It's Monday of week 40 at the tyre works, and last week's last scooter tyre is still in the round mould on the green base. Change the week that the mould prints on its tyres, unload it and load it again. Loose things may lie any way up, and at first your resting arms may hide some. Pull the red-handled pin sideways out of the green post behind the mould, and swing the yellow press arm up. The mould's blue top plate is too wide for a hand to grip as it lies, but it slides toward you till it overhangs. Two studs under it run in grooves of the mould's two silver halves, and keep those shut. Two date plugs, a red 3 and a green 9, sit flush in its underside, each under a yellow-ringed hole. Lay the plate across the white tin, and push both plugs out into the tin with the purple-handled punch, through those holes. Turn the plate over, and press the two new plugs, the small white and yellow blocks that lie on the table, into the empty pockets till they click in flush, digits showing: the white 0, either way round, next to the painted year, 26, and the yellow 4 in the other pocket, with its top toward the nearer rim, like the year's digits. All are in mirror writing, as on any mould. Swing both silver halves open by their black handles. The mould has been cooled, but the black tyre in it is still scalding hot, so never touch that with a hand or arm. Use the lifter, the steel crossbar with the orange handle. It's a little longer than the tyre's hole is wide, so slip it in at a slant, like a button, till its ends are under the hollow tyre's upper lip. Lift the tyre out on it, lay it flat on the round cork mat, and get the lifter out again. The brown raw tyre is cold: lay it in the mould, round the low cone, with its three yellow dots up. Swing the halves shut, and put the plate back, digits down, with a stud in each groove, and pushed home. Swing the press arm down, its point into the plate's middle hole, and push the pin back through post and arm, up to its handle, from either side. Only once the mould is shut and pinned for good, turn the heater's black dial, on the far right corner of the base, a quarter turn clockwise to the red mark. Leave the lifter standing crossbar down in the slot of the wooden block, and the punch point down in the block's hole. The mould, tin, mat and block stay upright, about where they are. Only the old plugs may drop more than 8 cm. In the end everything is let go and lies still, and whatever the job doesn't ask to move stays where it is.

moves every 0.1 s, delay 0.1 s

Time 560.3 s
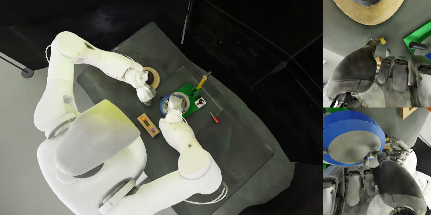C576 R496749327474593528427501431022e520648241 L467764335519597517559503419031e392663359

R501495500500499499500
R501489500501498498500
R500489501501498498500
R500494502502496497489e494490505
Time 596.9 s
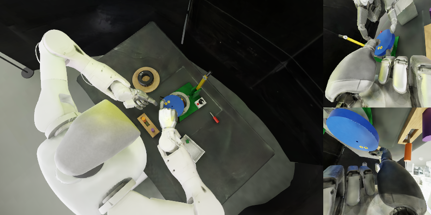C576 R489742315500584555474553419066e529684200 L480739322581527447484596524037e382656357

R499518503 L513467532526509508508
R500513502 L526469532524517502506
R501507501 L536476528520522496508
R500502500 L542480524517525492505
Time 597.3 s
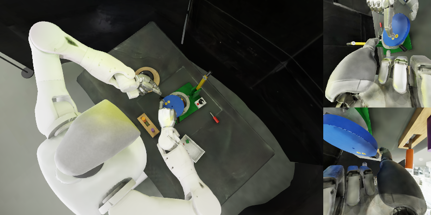C576 R489748316500584555474553419066e528688202 L489726336568549445490580559046e388642354

L544486520513526490507
Re497507496 L545488518511527489505
Re497508495 L545490516510527488507
L546490516509527488505
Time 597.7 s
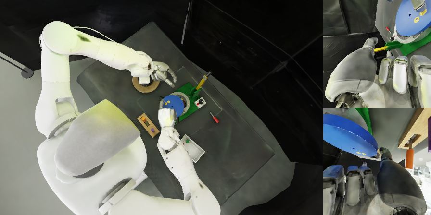C576 R489748316500584555474553419066e527689201 L509719344551550430529567569053e403642352

L545492516509527488506
L545492515509528488505
L542493513508526489506
L539494511507523490500
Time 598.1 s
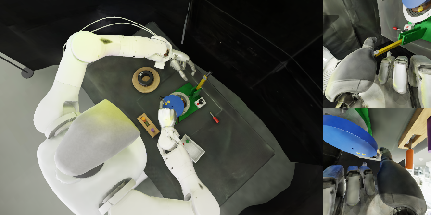C576 R489748316500584555474553419066e527690201 L528715351530552420566549557060e422651349

L532497497505515494500
L527500482503509497500
Re498506497 L518500483501504498500
Re497506496 L511501484
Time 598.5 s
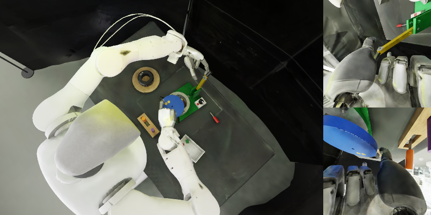C576 R489748316500584555474553419066e527690201 L539714348521554419577542548062e435661342

L505500493
L501500498
hold
hold
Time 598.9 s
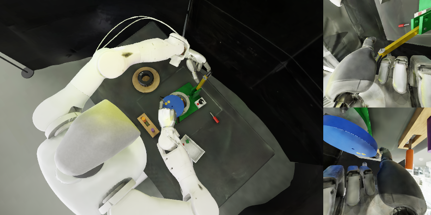C576 R489748316500584555474553419066e527692200 L540714346522554419577542548062e436661341

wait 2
R504500503
R508500506
R509499507
R510499507
R510500507
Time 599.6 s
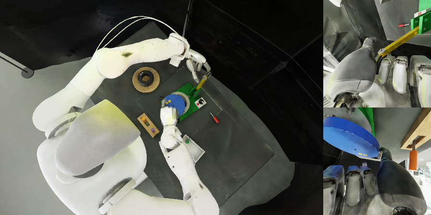C576 R493748319500584554474553419066e527691201 L540714346522554419577542548062e436661341

R510500508
R511499508
R511499508
R507499506
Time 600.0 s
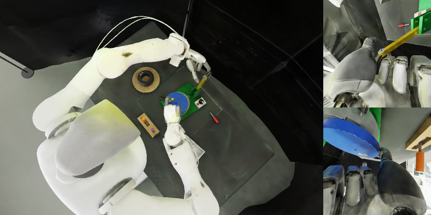C576 R498748322500584554474553419066e527691203 L540714346522554419577542548062e436661341

R505499504
R505500504
R504500504
R503499503
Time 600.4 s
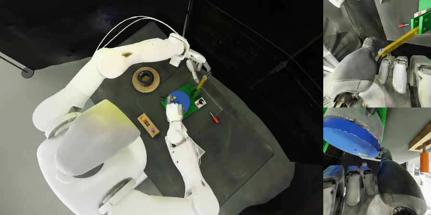C576 R500748323500584554474553419066e527691204 L540714346522554419577542548062e436661341

R499498500
R497497497
R495496496
R496497497
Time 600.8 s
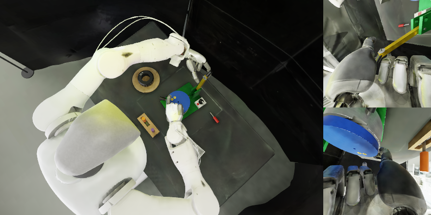C576 R498747322500584554474553419066e527690203 L540714346522554419577542548062e436661341

R498493499
R499488499
R500486499
R500488499
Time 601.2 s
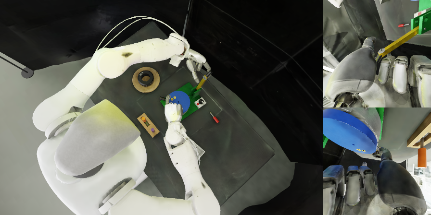C576 R498743322500584554474553419066e528689202 L540714346522554419577542548062e436661341

R500490500
R500494500
hold
hold
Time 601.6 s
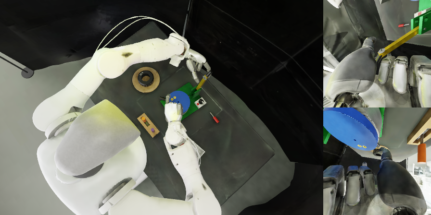C576 R498740322500584555474553419066e528688201 L540714346522554419577542548062e436661341

hold
R511500497496504504500
R522500494493507507500
R536499491488510510492
R546499488484512514492
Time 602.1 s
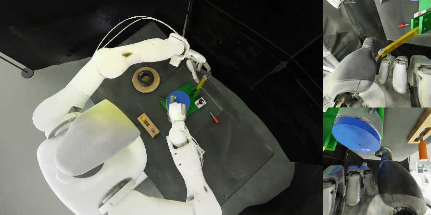C576 R507741319496589545461540417065e528686199 L540714346522554419577542548062e436661341

R555501486484514514489
R559505485483515513493
R560512486486515508491
R558518487489514504494
